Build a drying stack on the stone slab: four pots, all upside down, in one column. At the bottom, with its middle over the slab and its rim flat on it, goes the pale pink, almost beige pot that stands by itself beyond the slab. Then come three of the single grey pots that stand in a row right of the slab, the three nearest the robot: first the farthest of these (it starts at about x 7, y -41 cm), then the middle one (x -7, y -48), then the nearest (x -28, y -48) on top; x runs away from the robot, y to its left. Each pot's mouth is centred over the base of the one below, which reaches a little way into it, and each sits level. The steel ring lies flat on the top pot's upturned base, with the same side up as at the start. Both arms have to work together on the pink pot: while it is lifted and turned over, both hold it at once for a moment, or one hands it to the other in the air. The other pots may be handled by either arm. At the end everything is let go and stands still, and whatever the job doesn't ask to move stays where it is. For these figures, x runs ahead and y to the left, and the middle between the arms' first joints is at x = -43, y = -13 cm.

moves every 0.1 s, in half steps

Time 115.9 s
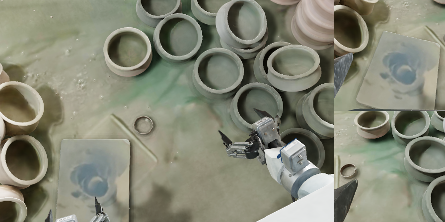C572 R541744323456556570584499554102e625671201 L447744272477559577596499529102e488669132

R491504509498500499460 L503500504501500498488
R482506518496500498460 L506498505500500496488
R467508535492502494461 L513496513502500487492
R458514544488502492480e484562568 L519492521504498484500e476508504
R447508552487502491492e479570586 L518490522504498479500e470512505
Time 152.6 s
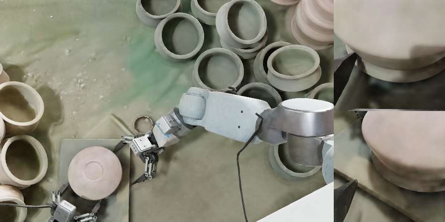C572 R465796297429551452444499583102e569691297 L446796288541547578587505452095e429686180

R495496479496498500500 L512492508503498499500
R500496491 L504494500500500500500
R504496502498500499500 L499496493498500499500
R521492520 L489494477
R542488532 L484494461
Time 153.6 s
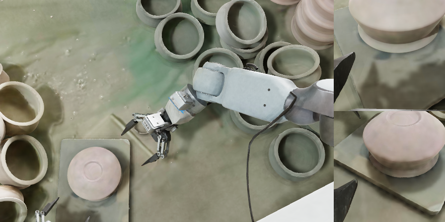C572 R474781310428551453445499583097e585685304 L439788274540548578588504452095e426678168

R536452522493516492460 L497438492500498496493
R541458521491522491460 L503438495498498490500
R543462522491526491473 L504436497497498487500e488466470
R551472523488532487485 L505438498496496482500e492468471
R552474526487534487494e581488467 L504436500496494478500
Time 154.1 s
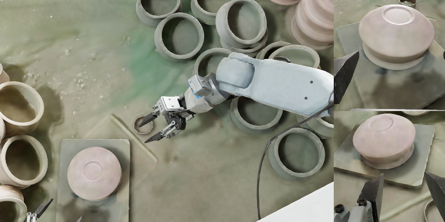C572 R484771319424556467466509594047e606679303 L438773273543546578589492456091e421667160

R556480526487534487500e577488463 L504438502493494474500
R556482530488536487500 L504438502492492471500
R561488530489536486500 L505438503491492469500
R561490530487536485500 L509440500488492465500
R562494529487536485500 L511438505489490463500
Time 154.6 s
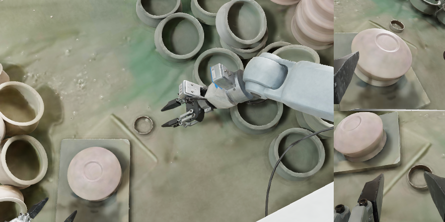C572 R498767330423563488500519598046e622673297 L439757273548540578586462466091e417659158

R563496531489536486500 L513440506491490464500
R563498530489536486500 L516442508490492466500
R565498530487536485500 L518442509488492465500
R565498530487536485500 L524442514489490463500e501486489
R564500532489536486500 L529446514491490464500e504492488
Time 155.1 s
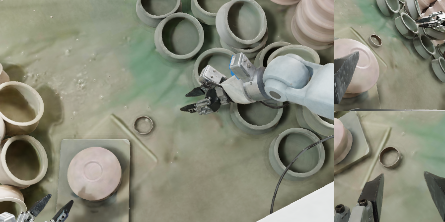C572 R512765341430572507535525590046e632668291 L442743276552531579571433480091e415654156

R565502530489534486500 L533448519491490464500
R568502530487534485500 L537452521489492463500
R566502533487536485500 L538458526489492463500
R564502532489536486500 L542464528490490466500
R565504530489534486500 L544470529490490466500
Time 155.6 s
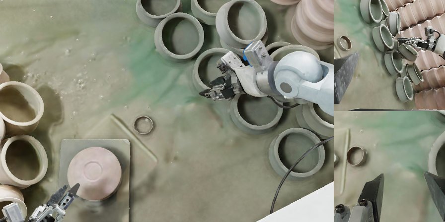C572 R527765350445581521566526571046e636666287 L451732282553521582546411493091e417654154

R565504530489534486500 L546474528489490463500
R563504531489536486500e509488500 L542480528489490463500
R558506527488536487500e504488509 L543482526489492463500
R554508527489534486500 L538484523491490464500e530536493
R550510525489534486500 L536484522491490464500e533534492
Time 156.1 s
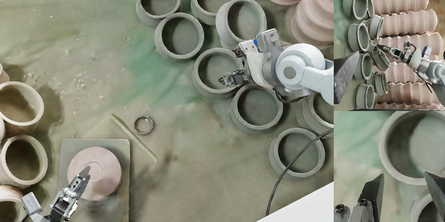C572 R542767359465589529588521542046e637665288 L461728288551512585514401506091e422662154

R540510522490534488500e488508510 L532488521489490463500
R542512523491534487500e487504518 L529486519488490465500
R539514520491532487500 L528488516490492466500
R530514515490532488500 L528490512491492469500
R518510509492520494500 L518496509494496481500
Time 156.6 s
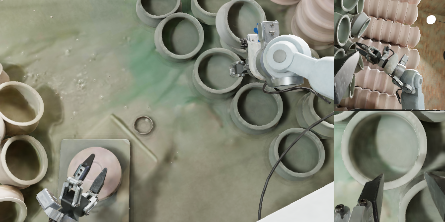C572 R550769364484594529598513513046e631669291 L466725293546506589484402515091e428667153

R516506513496516496500e490498515 L517494506496498487500e496502504
R524508510495518493500e491494518 L513494509496496485500e495500506
R523508507495516493500 L517496506496498487500
R517508506496514496500 L515496505496498489500
R513508504496512498500 L513492506496498489500
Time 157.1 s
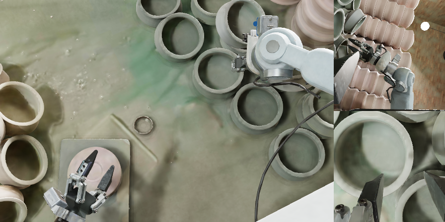C572 R553770366493596528600507499046e628670294 L469724294544504590473405517091e428668153

R513506506496510498500e496498509 L513494504496498489500
R513506504496508498500e497494510 L514496503499498493500
R515506505 L514498503499498493500e492500507
R514506503 L508498502e489496508
R510506498 L504496502
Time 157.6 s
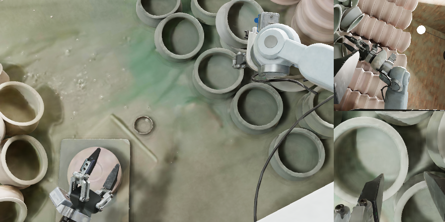C572 R555771367496596527600506493046e627669296 L471723295542503591467408519091e427668154

R505504498 L502498501
R508504497
R508504497
R506504496
R505504498
hold
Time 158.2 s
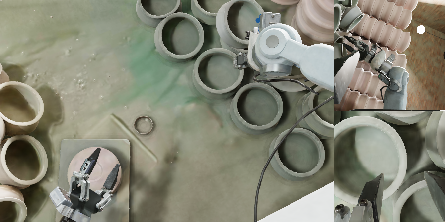C572 R555771367496596527600506494046e627669296 L471723295542503591467408519091e427668154

hold
hold
hold
R500510504
R502522510
R498536513
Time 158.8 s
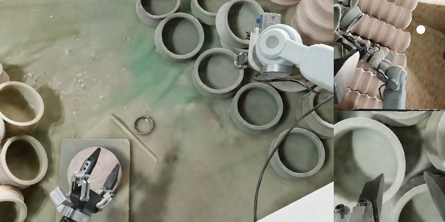C572 R556774369496596527600506494046e626671295 L471723295542503591467408519091e427668154

R497546514
R498548513
R499544511
R499538511
R497534510e479504514
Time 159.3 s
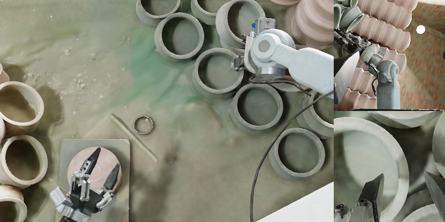C572 R556784372495596527600506494046e621675296 L471723295542503591467408519091e427668154

R497522505e487496516
R497516505
R497516505
R497516505
R496514504
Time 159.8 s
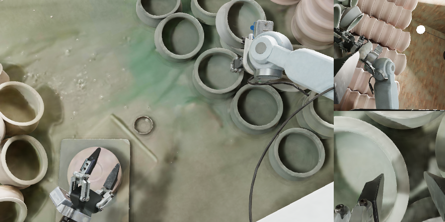C572 R556790373496596527600506494046e618675298 L471723295542503591467408519091e427668154

R496514504
R496512503
R496510503
R494510504e491496513
R495506502500502500460e494494513
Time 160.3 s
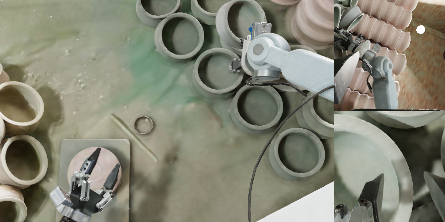C572 R555793373496596526600506493040e617675299 L471723295542503591467408519091e427668154

R499500502501502498460
R501498503501500498467
R499498502500500500486
R497498501500500500488
R497498501500500500488
R499498502500500500488
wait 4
R496496498
R494492495
